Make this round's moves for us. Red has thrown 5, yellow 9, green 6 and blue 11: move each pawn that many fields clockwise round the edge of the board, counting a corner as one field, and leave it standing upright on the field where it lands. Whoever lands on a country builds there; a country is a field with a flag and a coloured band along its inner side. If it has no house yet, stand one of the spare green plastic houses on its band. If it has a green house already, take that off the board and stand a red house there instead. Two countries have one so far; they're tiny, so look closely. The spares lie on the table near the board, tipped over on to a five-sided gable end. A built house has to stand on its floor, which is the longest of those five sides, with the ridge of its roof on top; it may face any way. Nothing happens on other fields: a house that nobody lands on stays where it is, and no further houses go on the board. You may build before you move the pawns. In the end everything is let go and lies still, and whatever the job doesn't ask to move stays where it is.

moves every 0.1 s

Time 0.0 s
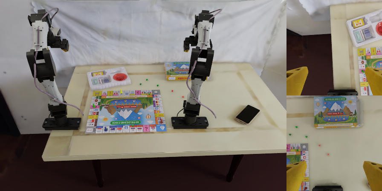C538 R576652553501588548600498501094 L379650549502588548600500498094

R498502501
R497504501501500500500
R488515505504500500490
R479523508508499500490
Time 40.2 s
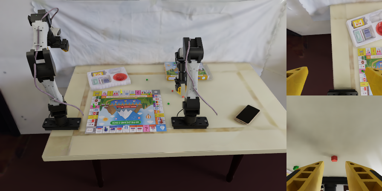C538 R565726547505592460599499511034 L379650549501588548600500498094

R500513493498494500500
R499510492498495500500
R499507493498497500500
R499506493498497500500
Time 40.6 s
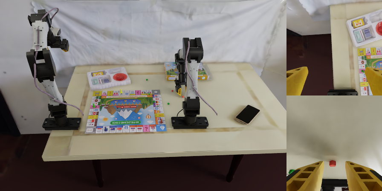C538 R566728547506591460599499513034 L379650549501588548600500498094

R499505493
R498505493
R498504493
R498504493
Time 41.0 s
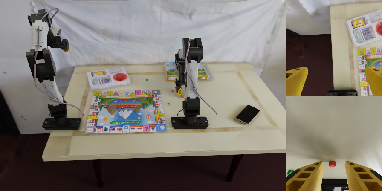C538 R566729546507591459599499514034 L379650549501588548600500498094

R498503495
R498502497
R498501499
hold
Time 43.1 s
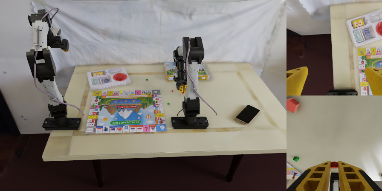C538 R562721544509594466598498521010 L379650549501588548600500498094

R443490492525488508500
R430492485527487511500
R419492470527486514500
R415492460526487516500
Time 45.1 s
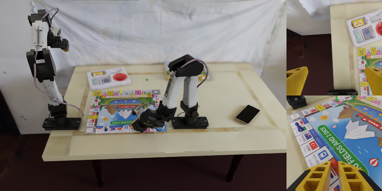C538 R486724479428551546555502584010 L379650549501588548600500498094

R500498502503501500500
R500498502
R500498502
R500498502
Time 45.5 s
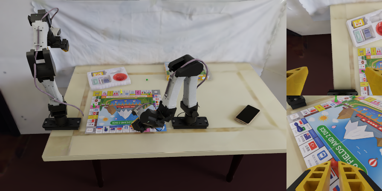C538 R486724480428551547555501583010 L379650549501588548600500498094

R500498501
hold
hold
hold
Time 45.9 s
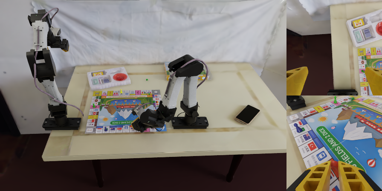C538 R486723480428550548555500583010 L379650549501588548600500498094

hold
hold
R499504500
R499508500
R499509500
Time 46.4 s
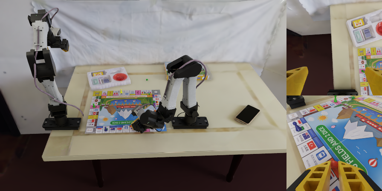C538 R486725480428550548555499583010 L379650549501588548600500498094

R500509501501500500500
R500507501
R501505502
R502502502
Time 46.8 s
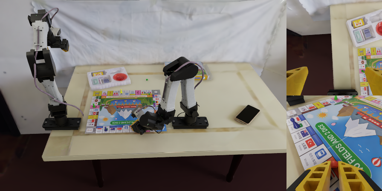C538 R486727480428550549555498583010 L379650549501588548600500498094

hold
R502501502
R502501502
R502501501
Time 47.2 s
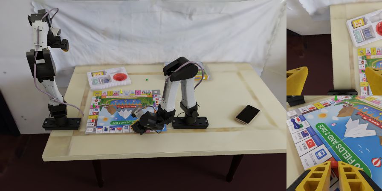C538 R486727480428549549555499583010 L379650549501588548600500498094

R502501501
hold
hold
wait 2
R500500500499500500525
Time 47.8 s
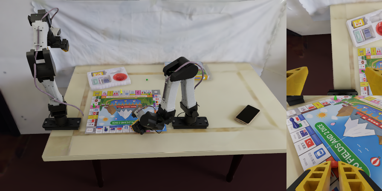C538 R486727480428549549555498583015 L379650549501588548600500498094

R500500500499500500525
R499500500499500500515
hold
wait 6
R499496499
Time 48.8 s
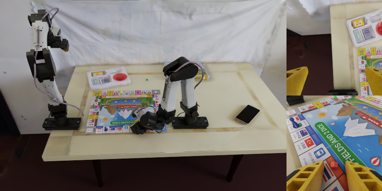C538 R486727480428550549555498583034 L379650549501588548600500498094

R500492499
R499479498
R497467498
R489465496497499504500
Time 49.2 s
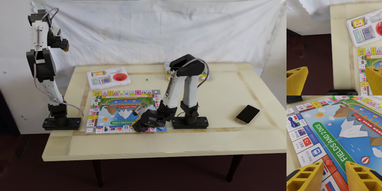C538 R488723481430552549555495584034 L379650549501588548600500498094

R480468493496497504500
R465481489494491497500
R453489488493485491500
R436494482492477486500
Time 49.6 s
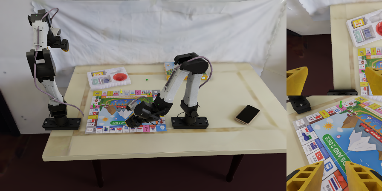C538 R477717480429557542550499587034 L379650549501588548600500498094

R428501476492470481500
R433503474493469481500
R441501474493470484500
R460500478495477490500
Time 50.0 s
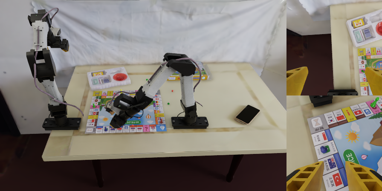C538 R458718475435573521528498596034 L379650549501588548600500498094

R474499484496484494500
R487500489498490497500
R491499494499494499500
R493498497499496500500
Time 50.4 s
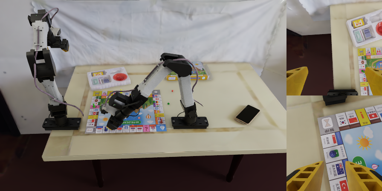C538 R455719472437576513519499598034 L379650549501588548600500498094

R493498498
R493498499
R493497500
R494498500
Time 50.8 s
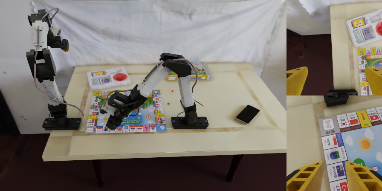C538 R453718472436576512517499598034 L379650549501588548600500498094

R497499500
hold
hold
hold
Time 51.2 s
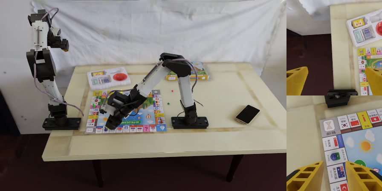C538 R453718472436576511517499599034 L379650549501588548600500498094

hold
R498505500
R496510500
R490513500
R485513500
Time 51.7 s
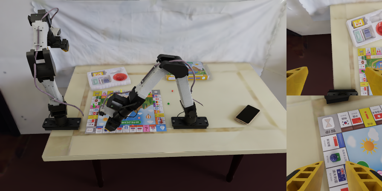C538 R451722472437577512517499599034 L379650549501588548600500498094

R486509500
R491506500
R495502500
R496500499
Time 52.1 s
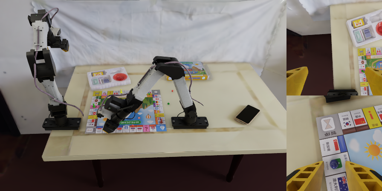C538 R449725473437577512517499599034 L379650549501588548600500498094

R497499499
R497498499
R498498500
R498498500
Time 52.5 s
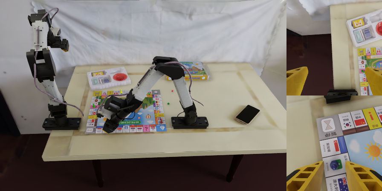C538 R449725472437577512517499599034 L379650549501588548600500498094

hold
hold
hold
hold
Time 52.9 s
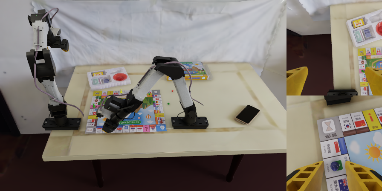C538 R448724472436576512517499599034 L379650549501588548600500498094

R501501500500500499471
R501501500500500499471
R500501500500500499488
hold
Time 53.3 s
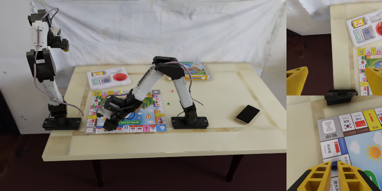C538 R448724472436576511517499599008 L379650549501588548600500498094

hold
hold
R500497500
R500493500
R500482500
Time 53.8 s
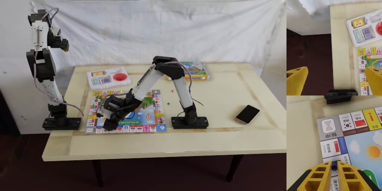C538 R449724472438578512517499599008 L379650549501588548600500498094

R500470500
R497467505500501503500
R491464509499501506500
R484470527499503506500
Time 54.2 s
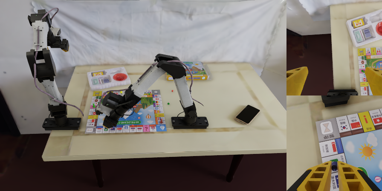C538 R448720475440579512518498598008 L379650549501588548600500498094

R482478542499504505500
R477483558500505504500
R475489565500505503500
R475496568501504501500
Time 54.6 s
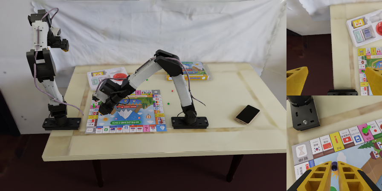C538 R440715497438576519528499596008 L379650549501588548600500498094

R477502568501503499500
R476502567500503499500
R474500567500503500500
R473499566500503501500
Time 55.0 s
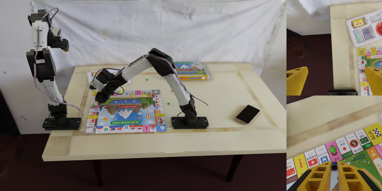C538 R432716523441577524536499593008 L379650549501588548600500498094

R474499565500503501500
R478504555500502501500
R481509545500501501500
R487517525
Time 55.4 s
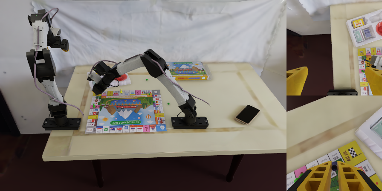C538 R426717543442576528541499591008 L379650549501588548600500498094

R492522510
R495518500
R495511498
R496504498
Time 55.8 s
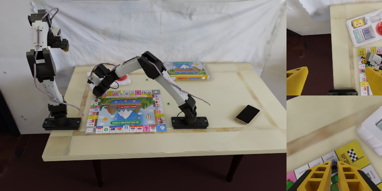C538 R425723545442577526540499591008 L379650549501588548600500498094

R496502498
R498503498
R498504498
R498504498
R499504498
